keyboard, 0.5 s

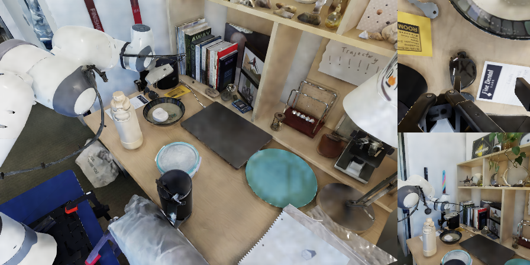R -253 657 924, -10 97 20, -69 7 -72, 68. Camera 744, 0 72 69, 100 0 0

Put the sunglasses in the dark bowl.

> a14 f8 w27 i2 e1 l1 x1
